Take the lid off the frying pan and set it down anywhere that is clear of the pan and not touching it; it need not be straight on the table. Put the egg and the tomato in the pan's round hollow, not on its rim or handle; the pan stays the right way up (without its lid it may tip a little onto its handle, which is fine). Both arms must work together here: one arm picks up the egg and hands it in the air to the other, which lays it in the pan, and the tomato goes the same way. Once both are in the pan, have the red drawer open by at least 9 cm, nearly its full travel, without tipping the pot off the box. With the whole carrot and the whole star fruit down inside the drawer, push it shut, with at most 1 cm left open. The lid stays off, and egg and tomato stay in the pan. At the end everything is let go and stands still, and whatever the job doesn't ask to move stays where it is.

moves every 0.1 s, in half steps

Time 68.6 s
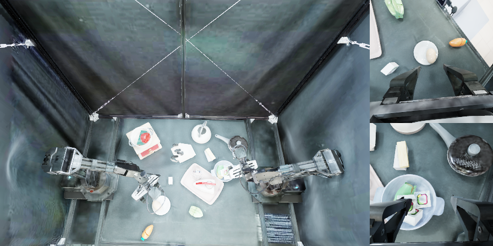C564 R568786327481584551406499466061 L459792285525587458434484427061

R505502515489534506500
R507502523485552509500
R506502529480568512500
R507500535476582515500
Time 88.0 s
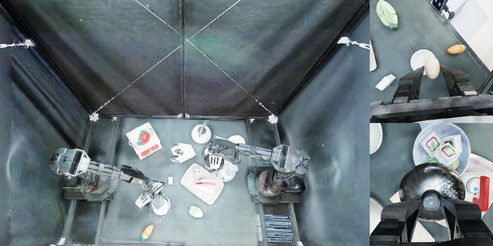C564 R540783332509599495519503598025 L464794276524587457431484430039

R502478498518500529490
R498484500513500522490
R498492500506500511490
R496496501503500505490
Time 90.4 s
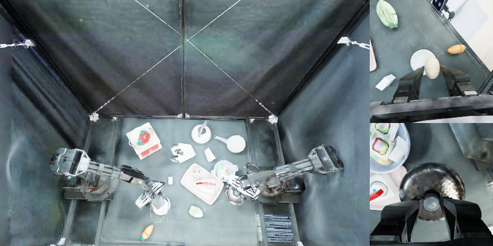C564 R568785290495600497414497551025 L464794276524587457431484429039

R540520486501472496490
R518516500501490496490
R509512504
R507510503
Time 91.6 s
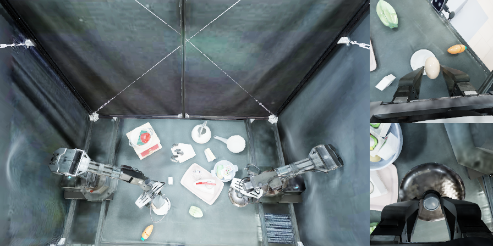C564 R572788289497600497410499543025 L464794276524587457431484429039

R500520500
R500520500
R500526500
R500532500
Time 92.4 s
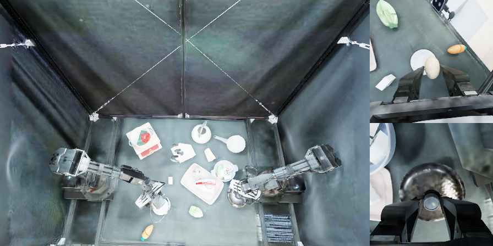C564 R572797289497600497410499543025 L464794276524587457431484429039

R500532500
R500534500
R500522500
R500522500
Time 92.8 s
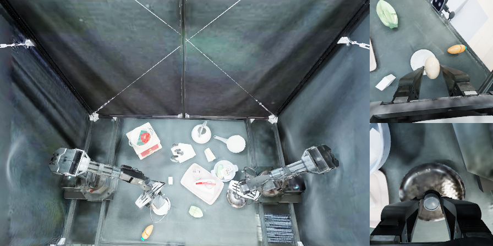C564 R572802289497600498410499543025 L464794276524587457431484429039

R500526500
R500528500
R500520500
R500514500
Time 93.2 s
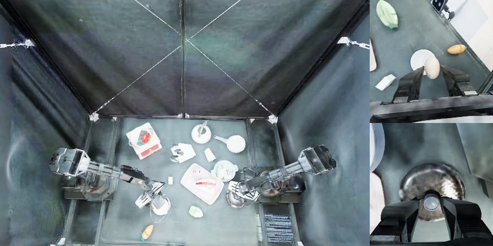C564 R572806289497600498410499543025 L464794276524587457431484429039

R500506500
hold
hold
hold
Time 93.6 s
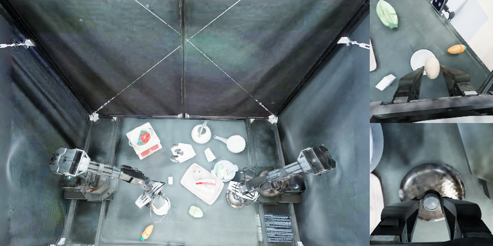C564 R572807289498600498410499543025 L464794276524587457431484429039

R500500500500502500521
R500500500500502500521
R500500500500502500516
hold
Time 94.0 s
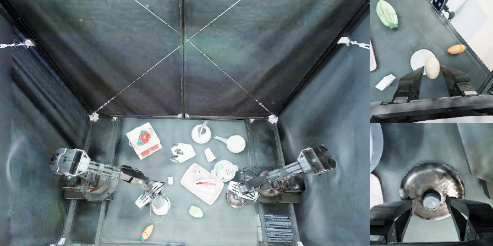C564 R572807289498600497410499543045 L464794276524587457431484429039

hold
hold
hold
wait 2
R498488500
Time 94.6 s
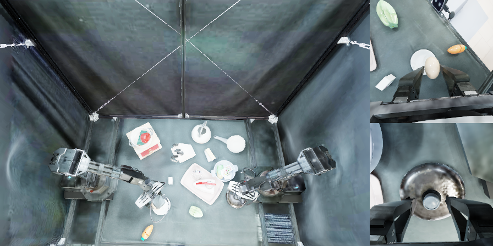C564 R572807289498600498410499544045 L464794276524587457431484429039

R500476500
R500448500500498500516
R494424499500500502516
R491430498498500502509
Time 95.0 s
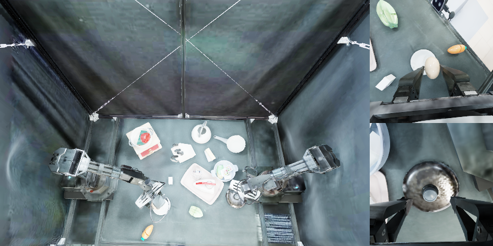C564 R573799289498600497410499544060 L464794276524587457431484429039

R491444498
R493466497
R494482499
R492490500
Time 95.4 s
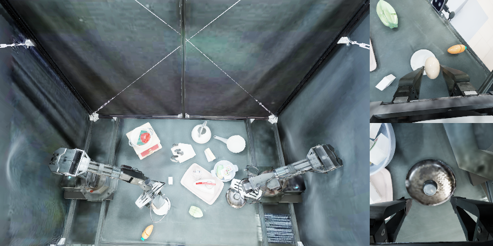C564 R573794289498600497410499544060 L464794276524587457431484429039

R491492498
R491492498
R492492500
R494494499
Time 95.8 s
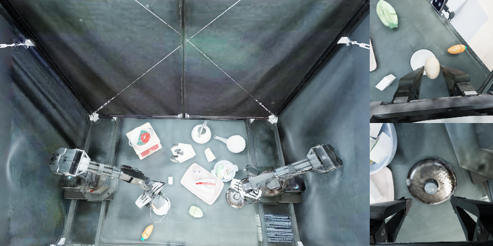C564 R572794289497600497410499544060 L464794276524587457431484429039

R496498501
hold
hold
hold
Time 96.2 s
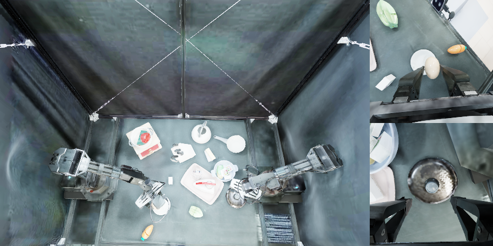C564 R572793289497600497410499544060 L464794276524587457431484429039

hold
L505498503500498500490
L517494513502492498490
L536486528505482495490
L556476546509472492490
L571464561510464488490
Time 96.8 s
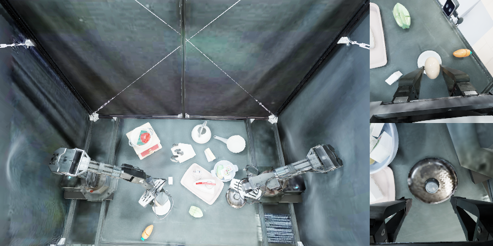C564 R572793289497600497410499543060 L470791281531588463440488421039

L584454573511460484490
L592440584510454480490
L596430591509452476490
L594420595509452474488
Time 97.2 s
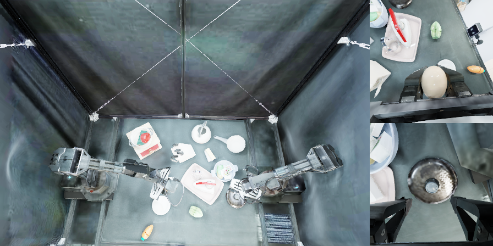C564 R572793289497600497410499544060 L485782295548585478464497407024

L590410596506452470500
L586406593506454468500
L577404589504458469500
L565408581502464469500
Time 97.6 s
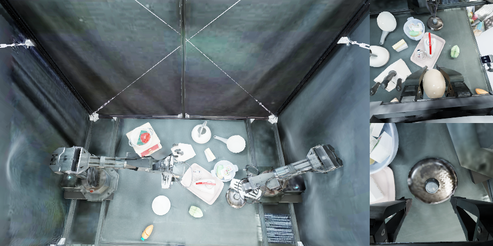C564 R572793289497600497410499544060 L499767310565576495492501400023

L552418569503470473500
L540432555502476477500
L525452536503486483500
L514468522502494489500
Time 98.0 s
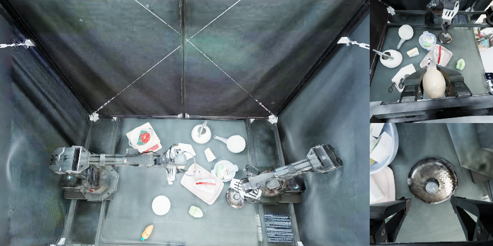C564 R572793289497600497410499544060 L504759318573568504505500400023

L508480511503498493500
L506484509
L505484507
L505484505
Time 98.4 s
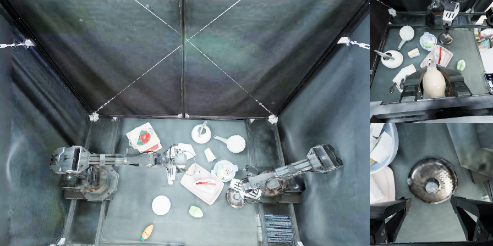C564 R572793289497600497410499544060 L505758318573568505505501400023

L505486505
L503486505
L501490504
L500494502
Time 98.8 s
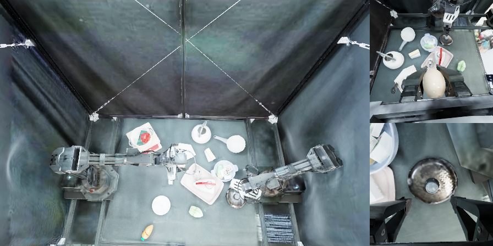C564 R572793289497600497410499544060 L505757319574567505506501400023

L500494500
hold
hold
hold
hold
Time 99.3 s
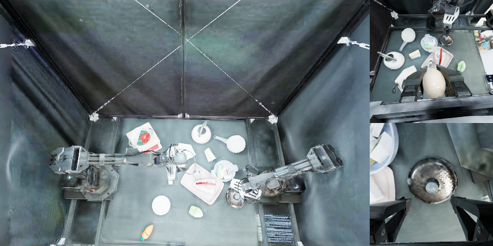C564 R572793289497600497410499544060 L505756319575566505506501400023

L500500500500500500487
L500500500500500500487
L500500500500500500489
L500500500500500500489
L500500500500500500489
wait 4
L502500500
L506500501501500496490
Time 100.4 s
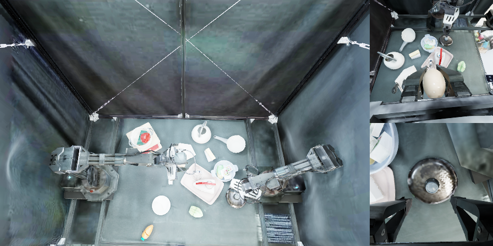C564 R572793289497600497410499544060 L505756319575566505506501400022

L513504502500500492490
L519510502502500487490
L523520504501500485490
L523530504501500485490
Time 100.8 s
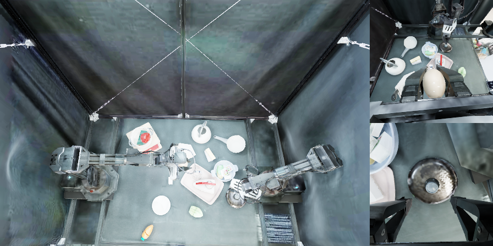C564 R572793289497600497410499544060 L510753319582557506506501400022

L525536505503498483490
L526536507504498479490
L525536503504500477490
L523532502505502475490
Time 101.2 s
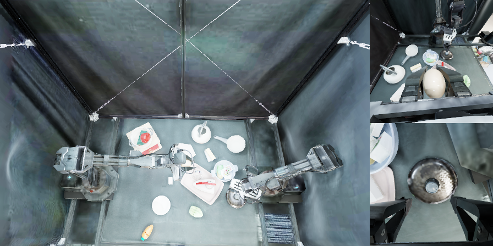C564 R572793289497600497410499544060 L515754320590542507507501400022

L519530502505500473490
L513528504504500471490
L506526501502500471490
L500524500502500471490
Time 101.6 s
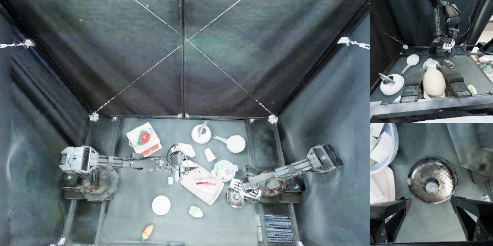C564 R572793289497600497410499544060 L518753320597521508508502400022

L496524499502500471490
L489520498502500471490
L483518497503502473490
L479518496501502475490
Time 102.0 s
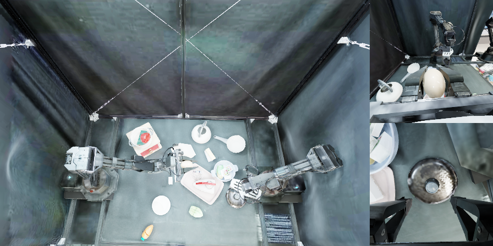C564 R572793289497600497410499544060 L517751320600500507507502400022

L475518497502502477490
L473520497502500479490
L473520495500500482490
L475520497501500485490
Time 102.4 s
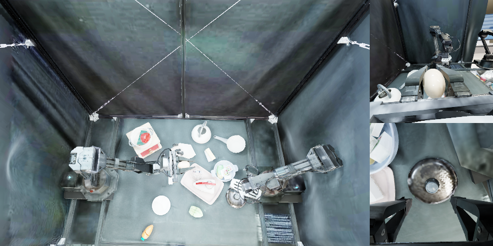C564 R572793289497600497410499544060 L513749319598483507507501400022

L477522496500502490490
L481524496501502496490
L485528497
L490532500
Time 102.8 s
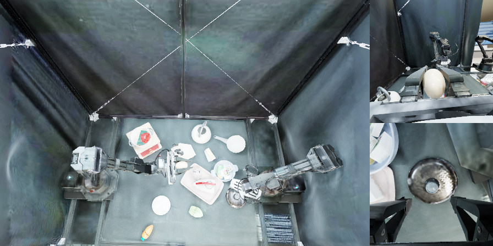C564 R572793289497600497410499544060 L511747319597476506506501400022

L494534501499500506490
L494532499499500506490
L494534501500500508490
L496532501500500508490
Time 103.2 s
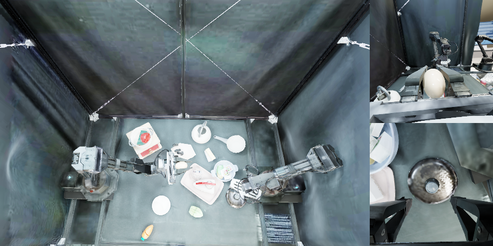C564 R572793289497600497410499544060 L510749319597476506506501400022

L498524500499500506490
L498516500
L498508500
L500506500
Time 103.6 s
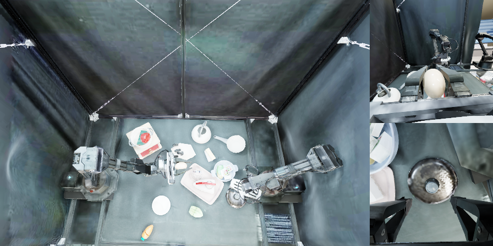C564 R572793289497600497410499544060 L510751319597478506506501400022

hold
hold
hold
R499500496500502500500
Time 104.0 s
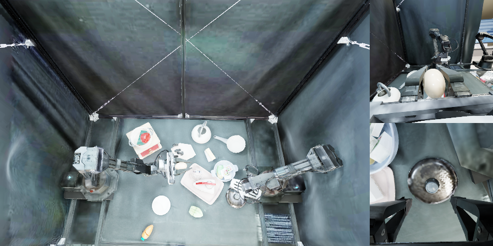C564 R572793289497600497410499544060 L510752319598479506506501400022

R494498491494508501500
R490496482486518501500
R480490471478528504500
R469484465470540504500
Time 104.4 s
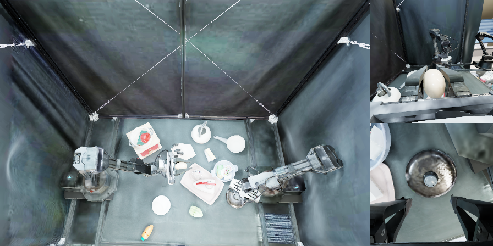C564 R570793285496599489416502554060 L510752319598479506506501400022

R455478460464548505500
R445470460458558506500
R431462461454564507500
R420452467449570508500
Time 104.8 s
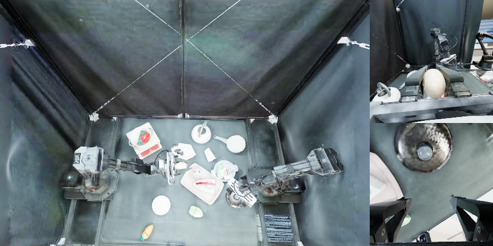C564 R561788279485593468438517577060 L510752319598479506506501400022

R410444479447576509500
R401436493443582509500
R396430508441584510500
R393424527439588510500
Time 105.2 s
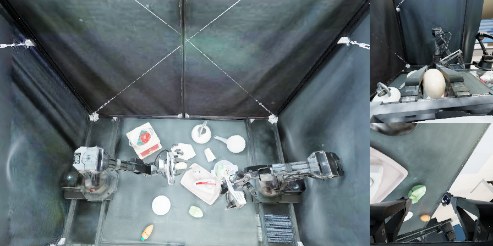C564 R544778278460578452479543588060 L510752319598479506506501400022

R393420548439588510500
R399420565439588512500
R406422580439586512500
R416426592441582512500
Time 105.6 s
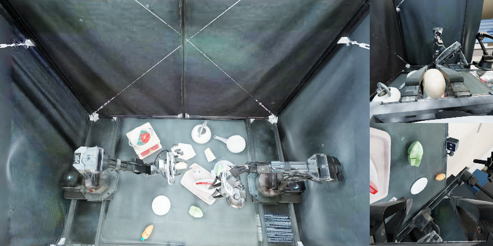C564 R527766289431559457518571568060 L510752319598479506506501400022

R428430600441578512500
R443436605443574511500
R457444602447566511500
R468452596453560511500
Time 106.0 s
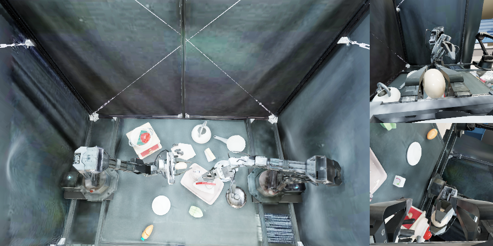C564 R518757306414544475536588531060 L510752319598479506506501400022

R476458586459552510500
R484464573465542509500
R491472555473532509500
R495478536481520508500
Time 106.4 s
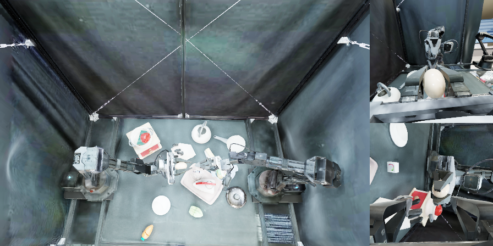C564 R515753318408537489537593507060 L510752319598479506506501400022

R497484517489510506500
R497488507495504503500
R497486505
R498488502
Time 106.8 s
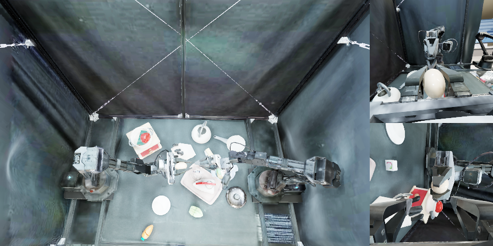C564 R515753319408537490536593504060 L510752319598479506506501400022

R498488502
R498486502496502503500
R500490500
R500492500
